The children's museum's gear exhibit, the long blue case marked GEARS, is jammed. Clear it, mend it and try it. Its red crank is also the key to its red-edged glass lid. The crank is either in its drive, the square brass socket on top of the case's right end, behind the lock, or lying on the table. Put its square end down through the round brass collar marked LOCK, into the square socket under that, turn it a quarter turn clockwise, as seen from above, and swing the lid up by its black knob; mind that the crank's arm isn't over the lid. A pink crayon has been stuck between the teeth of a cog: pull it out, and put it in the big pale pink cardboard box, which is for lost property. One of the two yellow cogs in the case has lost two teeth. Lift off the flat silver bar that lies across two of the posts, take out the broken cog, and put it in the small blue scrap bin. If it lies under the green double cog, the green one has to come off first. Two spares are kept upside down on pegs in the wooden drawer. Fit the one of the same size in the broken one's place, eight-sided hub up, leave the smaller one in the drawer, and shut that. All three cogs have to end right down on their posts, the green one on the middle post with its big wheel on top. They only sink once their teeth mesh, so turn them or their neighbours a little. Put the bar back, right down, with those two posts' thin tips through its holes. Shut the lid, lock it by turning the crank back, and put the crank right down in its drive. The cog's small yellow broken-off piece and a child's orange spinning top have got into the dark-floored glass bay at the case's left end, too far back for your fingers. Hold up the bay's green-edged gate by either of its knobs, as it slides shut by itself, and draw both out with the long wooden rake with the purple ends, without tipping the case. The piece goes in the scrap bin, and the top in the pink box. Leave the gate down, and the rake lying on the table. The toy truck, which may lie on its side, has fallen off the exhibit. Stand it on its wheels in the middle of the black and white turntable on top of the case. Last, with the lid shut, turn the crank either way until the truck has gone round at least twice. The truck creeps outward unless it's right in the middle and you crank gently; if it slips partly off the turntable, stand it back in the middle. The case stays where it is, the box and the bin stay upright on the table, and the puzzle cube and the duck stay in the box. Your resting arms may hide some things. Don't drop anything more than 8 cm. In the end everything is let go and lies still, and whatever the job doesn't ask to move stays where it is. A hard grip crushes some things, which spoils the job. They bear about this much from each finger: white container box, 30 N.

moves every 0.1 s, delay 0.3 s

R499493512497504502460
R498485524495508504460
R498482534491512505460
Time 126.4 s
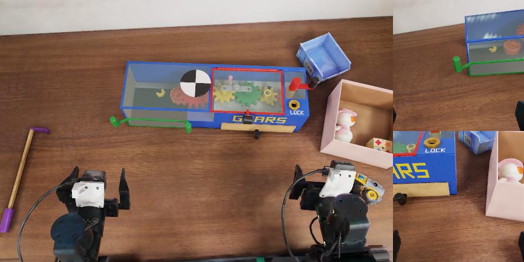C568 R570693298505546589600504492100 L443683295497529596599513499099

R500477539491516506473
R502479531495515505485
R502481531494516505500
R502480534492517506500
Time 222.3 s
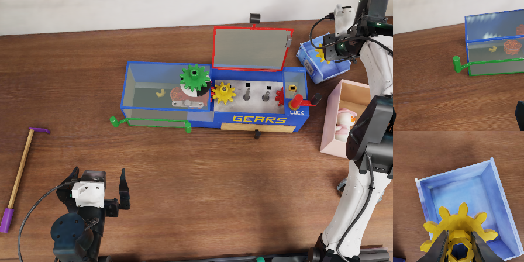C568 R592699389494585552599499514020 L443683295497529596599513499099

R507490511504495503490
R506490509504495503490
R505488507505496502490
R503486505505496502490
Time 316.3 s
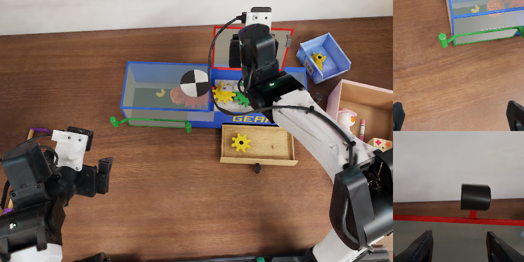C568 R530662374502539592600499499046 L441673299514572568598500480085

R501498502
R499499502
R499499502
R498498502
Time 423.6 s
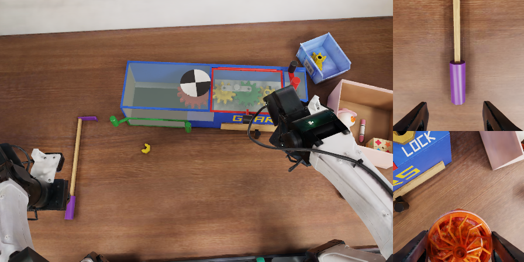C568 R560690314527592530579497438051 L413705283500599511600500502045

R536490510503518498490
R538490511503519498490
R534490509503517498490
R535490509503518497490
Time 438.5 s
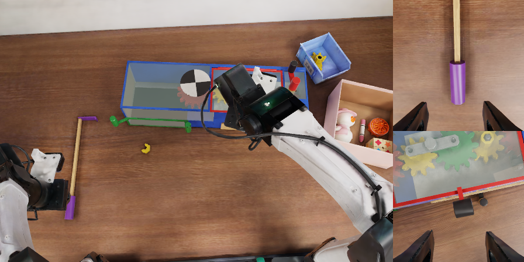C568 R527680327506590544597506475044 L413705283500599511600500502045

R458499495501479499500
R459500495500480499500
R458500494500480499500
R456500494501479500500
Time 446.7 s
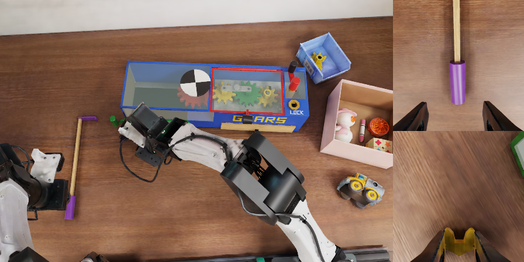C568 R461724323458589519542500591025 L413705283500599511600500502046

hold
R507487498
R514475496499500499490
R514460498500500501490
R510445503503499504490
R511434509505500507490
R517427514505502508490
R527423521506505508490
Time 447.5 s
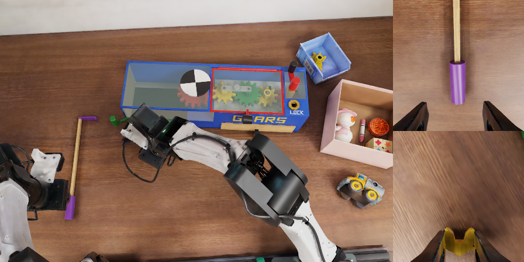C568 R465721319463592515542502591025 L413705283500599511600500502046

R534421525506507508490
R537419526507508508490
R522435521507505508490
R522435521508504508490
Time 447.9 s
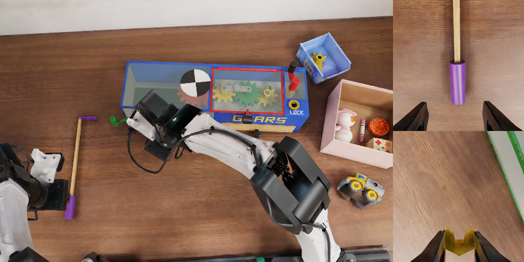C568 R472707321463592516545503589025 L413705283500599511600500502046

R528434519506505506490
R537425522507507506490
R525433522509505508490
R525431520510504508490
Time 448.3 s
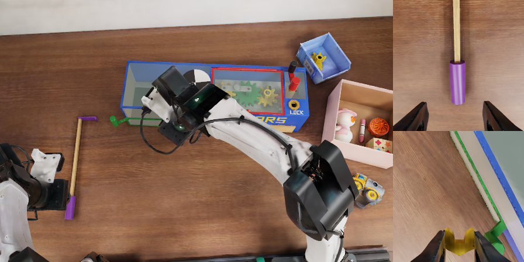C568 R483693326465592518553503585025 L413705283500599511600500502046

R530432516507505506490
R537439519507506506490
R539444524510506507490
R537454519508504506490
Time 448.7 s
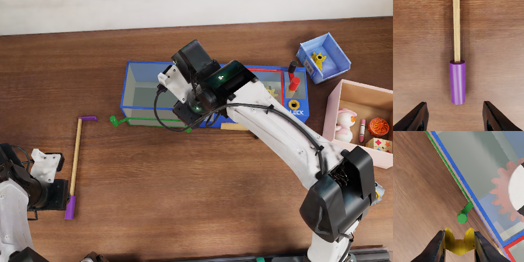C568 R493678332466591522559503580025 L413705283500599511600500502046

R537467516507503505490
R537476517507503505490
R540483516506503504490
R530485510506502503490
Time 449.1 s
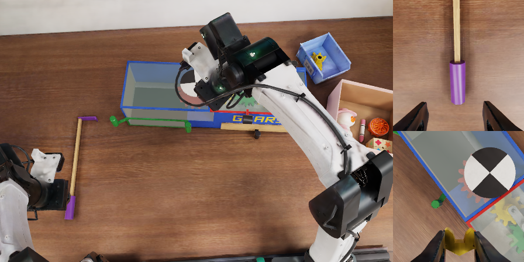C568 R504670339466590527566502575025 L413705283500599511600500502046

R530487510505501503490
R532485513504502503490
R539485518504503503490
R530485514504502502490
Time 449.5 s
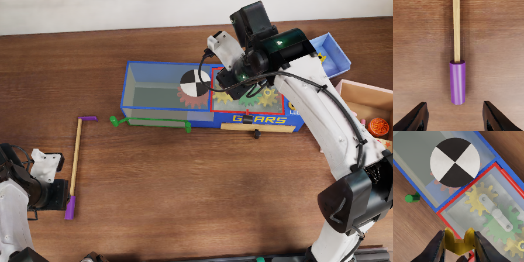C568 R515670345467590529570503571025 L413705283500599511600500502046

R528485516505501503490
R531488517504502503490
R539491520504503502490
R530491515504502502490
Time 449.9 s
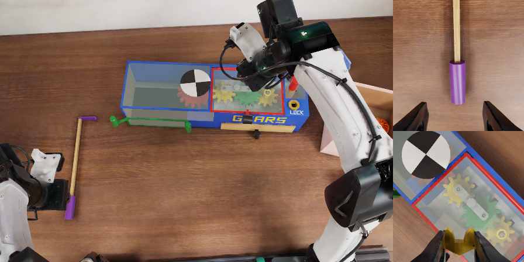C568 R526669350467589532574503568025 L413705283500599511600500502046

R528490514504501502490
R530489516504501502490
R538489520505503502490
R530490516505502502490
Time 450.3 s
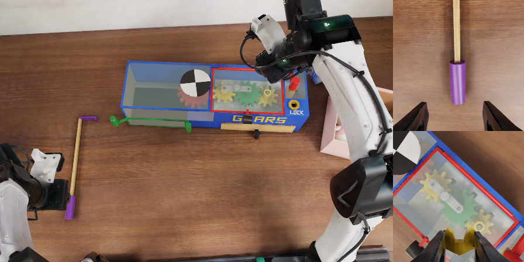C568 R537669355469589533577503564025 L413705283500599511600500502046

R529490514504502502490
R531489516504502502490
R539489520505503502490
R531490515504502501490
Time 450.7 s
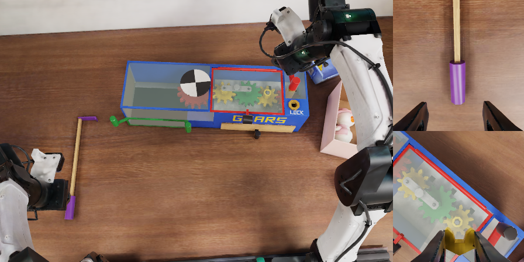C568 R547669360470588536580504560025 L413705283500599511600500502046

R529494515505502501490
R530497518506502501490
R536500522506503501490
R530499517506502501490
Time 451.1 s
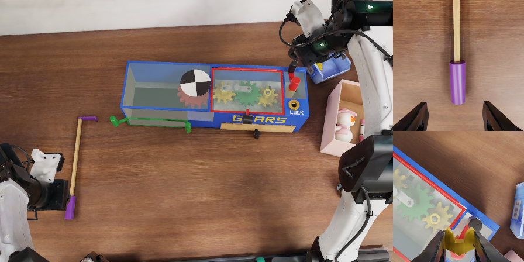C568 R558670365471588537583504555025 L413705283500599511600500502046

R526505514505502501490
R523511513505502501490
R527522512503503501490
R524524506500503502490
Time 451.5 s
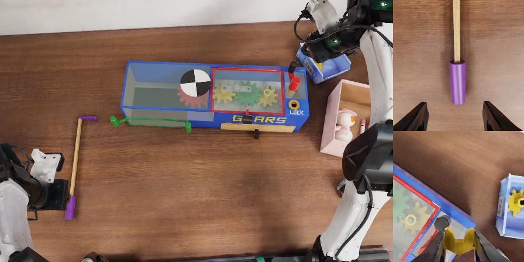C568 R567673370473587540586503551025 L413705283500599511600500502046

R525528504499503502490
R526526506500503501490
R529529508500504501490
R524525505500503501490
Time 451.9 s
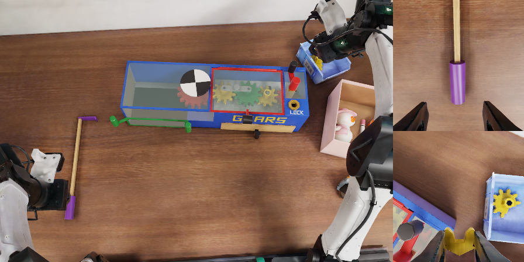C568 R575680374474586543588503547025 L413705283500599511600500502046

R526524507501504502490
R528521511502505502490
R530520512503506502490
R525516509502506502490
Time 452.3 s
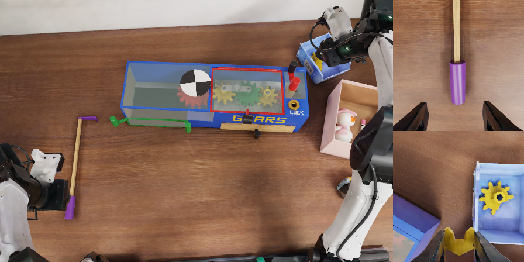C568 R582689377476587544590503543025 L413705283500599511600500502046

R520509510503504501490
R516505511504503500490
R516504513504503500490
R516500512504503500490
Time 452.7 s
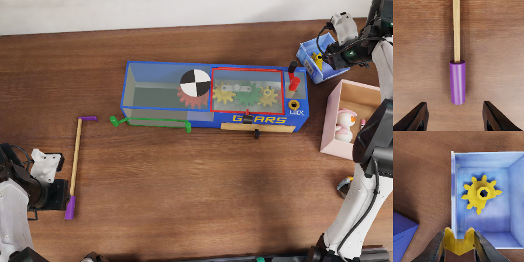C568 R589697380478587545592504538025 L413705283500599511600500502046

R516497511505503499490
R516494511505503499490
R515494510505503499490
R515496509504503499490
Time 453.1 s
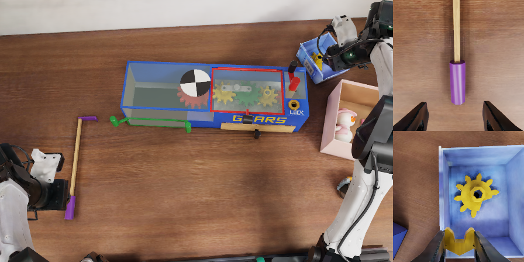C568 R591702382478587545593504537025 L413705283500599511600500502046

R515497509504503499490
R514496508504503499490
R513493507504502499490
R512491506504502499490
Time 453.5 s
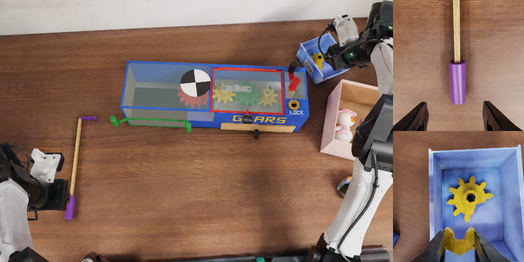C568 R593704384479586546593504536025 L413705283500599511600500502046

R512490505504502499490
R511490505504502499490
R511490505504502499490
R509491504503502499490
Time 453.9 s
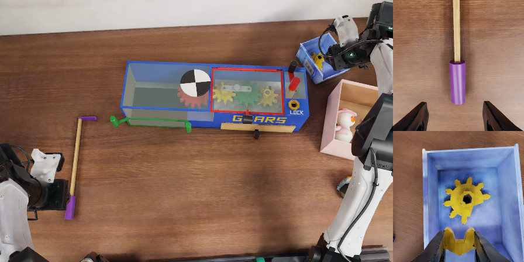C568 R593704384479586547593503535025 L413705283500599511600500502046

R505493502
R501496502
R500497501
R500497501
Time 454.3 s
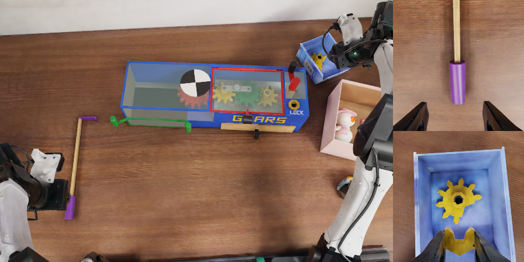C568 R596703385480585549594502534025 L413705283500599511600500502046

R500497500
R500497500
R500498500
R500498500
R499498500
R500498500
R499498500
R499498500
R499498500
R499498500
R499498500
R499498500
R500498500
R500498500
R499498500
R495508499497497497490
R490518499494494495490
R492529500492494495490
R492541502491493496490
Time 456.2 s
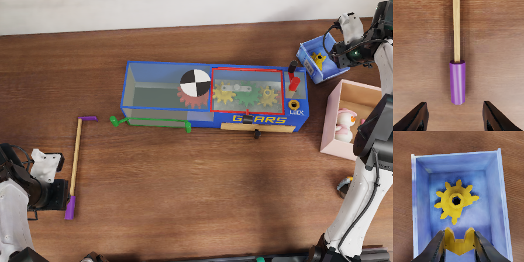C568 R596703386481585549594502533025 L413705283500599511600500502046

R493544499490495498490
R495545495491496499490
R496538495494497499490
R496534495495497499490
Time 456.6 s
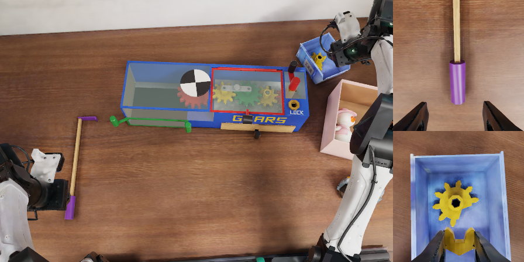C568 R596707386483588544593499536025 L413705283500599511600500502046

R494538492493498500490
R493540490492498500490
R493539491492497501490
R495538492493498502490
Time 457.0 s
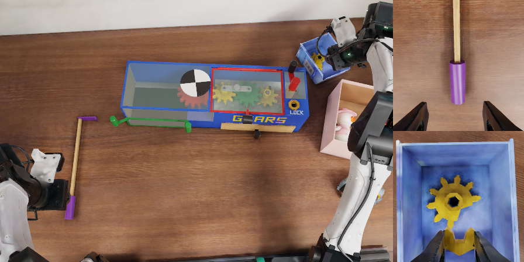C568 R596709387485588544593498536025 L413705282500599511600500502046

R496535495494499502490
R498532497496499502490
R500530498497500503490
R499529497496499503490
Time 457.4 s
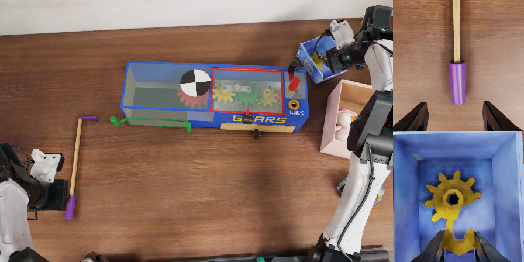C568 R597713387485589543593498536025 L413705282500599511600500502046

R496529494495499503490
R495528494495499503490
R495525494495499503490
R495525493495499503490
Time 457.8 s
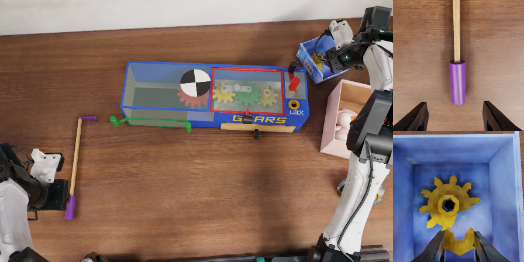C568 R597714388485588545593497536025 L413705282500599511600500502046

R495525493495499503490
R496522494495499503490
R496516495496499502490
R497508496
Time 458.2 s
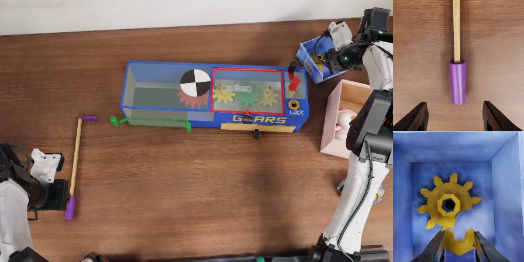C568 R597717388485589543593498536025 L413705282500599511600500502046

hold
hold
hold
hold
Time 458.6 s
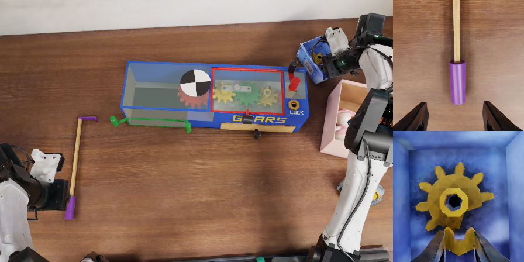C568 R596721387483590541593501537025 L413705282500599511600500502046

R500499499500500500514
R500499499500500500510
R500499499500500500506
R501496501
R501496501
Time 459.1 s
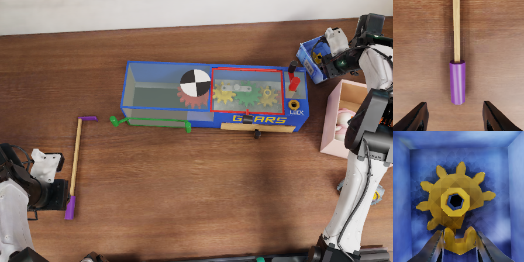C568 R596721387483590540593502537032 L413705282500599511600500502046

R501496501
R500496501
R500496501
R500497501
R500497501
R501497501
R500497501
R500497501
R500497501
R500497501
R500497501
R500497501
R501497501
R501497501
R500497501
R500497501
R500497501
R500497501
R500497501
R500498501
R501498501
R501498501
R500498501
R500498501
R500498501
R501498501
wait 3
R505476500505503502500
R509454500510506505500
R509441497513508506500
R508441495513508506500
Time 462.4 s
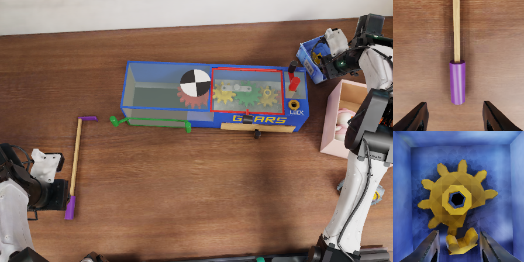C568 R596720386482590540593502537035 L413705282500599511600500502046

R499456483507504506500
R491470473501500505500
R485477462496496502540
R482476455494493500540
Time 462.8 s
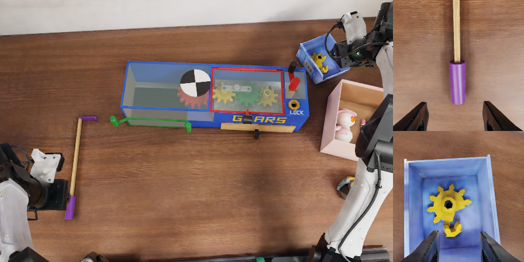C568 R598699386482582555594499533035 L413705282500599511600500502046

R490481454495491498532
R497489457497490497514
R502501460496491497506
R506511458494492498500
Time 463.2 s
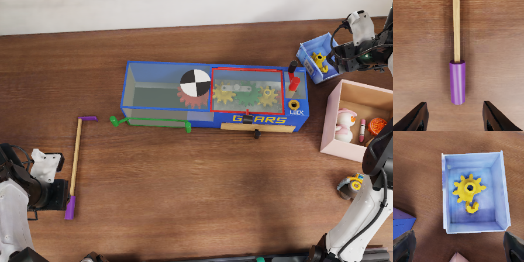C568 R593687374478583552593501536078 L413705282500599511600500502046

R508514457494492498500
R508514456495491498500
R508512456496491497500
R507512456496490497500
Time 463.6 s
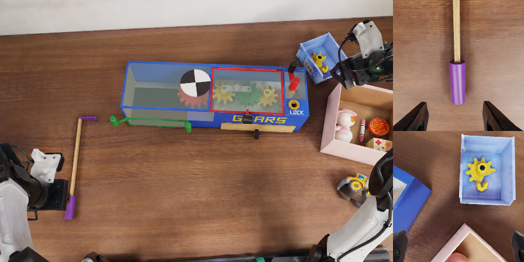C568 R593682360477584548590499544088 L413705282500599511600500502046

R507512456496490498500
R508512456495490498500
R508513456495490498500
R507513457496490498500
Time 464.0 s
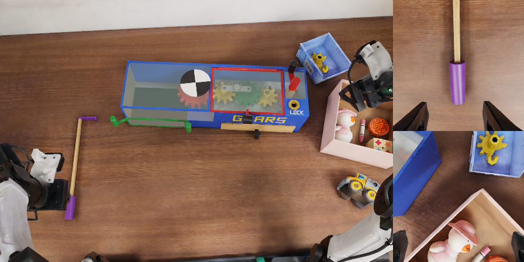C568 R596683346476587544586498551088 L413705282500599511600500502046

R508513457495490497500
R509514456494490496500
R510515456494490495500
R508515467494492496500
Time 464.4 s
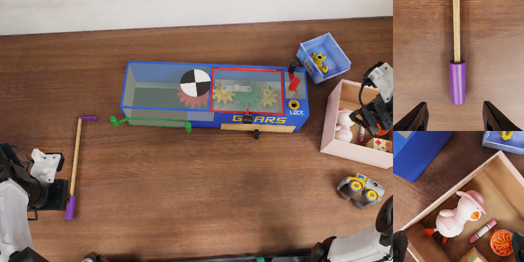C568 R600683330475589538581497559088 L413705282500599511600500502046

R508514465494492497500
R507515460493492497500
R509515454493492497500
R509513454493490497500
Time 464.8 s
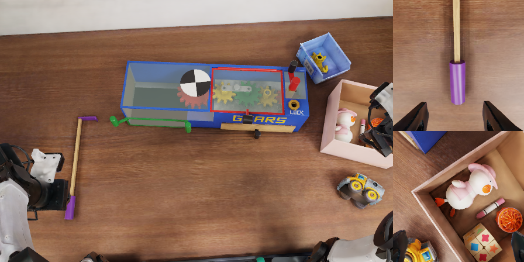C568 R602683319476591534576495565088 L413705282500599511600500502046

R509513453493489497500
R508514454493489497500
R508519454493488497500
R507524456492487497500
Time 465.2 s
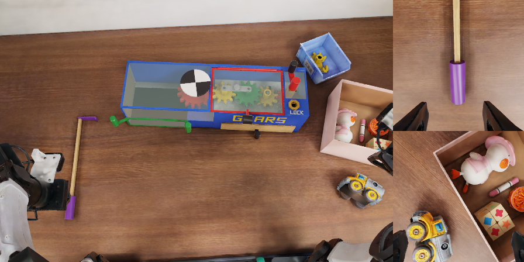C568 R605683307477593530572496569088 L413705282500599511600500502046

R505524464492488499500
R502529477492489500500
R500532488493491500500
R499534493494493501500
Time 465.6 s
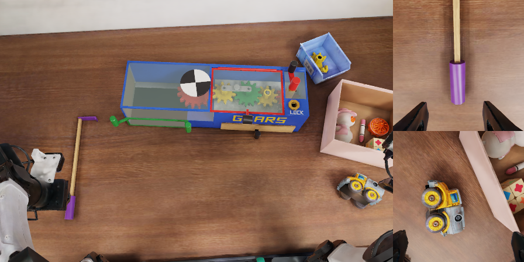C568 R608687292479595524564495576088 L413705282500599511600500502046

R499531494493494502500
R498529494493495503500
R497528495493496504500
R496527495493496504500
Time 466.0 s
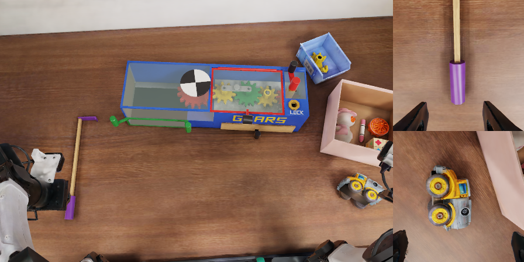C568 R609692290481596521559494581088 L413705282500599511600500502046

R496526495493497504500
R495526495493497504500
R495526495493497504500
R495524495493497504500
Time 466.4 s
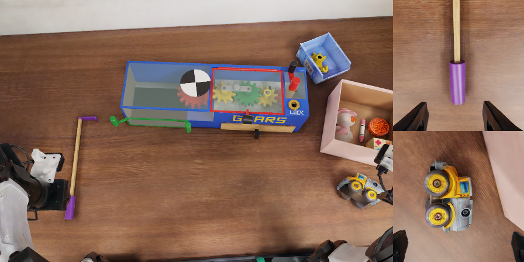C568 R610695290481596520557494582088 L413705282500599511600500502046

R495521495493497504500
R495518495494498504500
R495518495494498504500
R495517495494499504500
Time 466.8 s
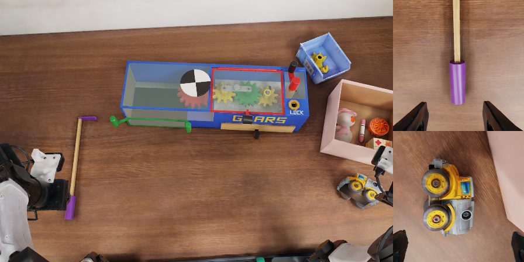C568 R610698291481596518555495583088 L413705282500599510600500502046

R495517495494499504500
R496513495495499503500
R498507497497500502500
R499503499
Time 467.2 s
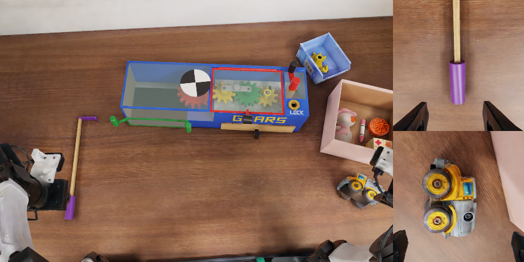C568 R609700290479596516554497584088 L413705282500599510600500502046

hold
hold
hold
hold
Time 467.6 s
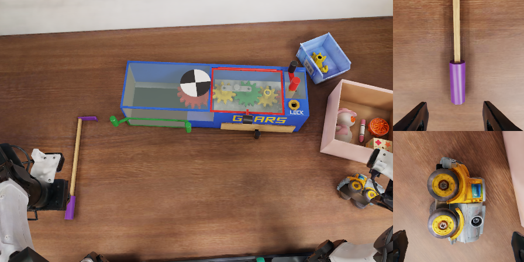C568 R608702289477597513554501584088 L413705282500599510600500502046

R497504501501502499500
R494508503503504498500
R490518503501504500500
R489522503500504502500
R491517502500503503500
R492518502500503503500
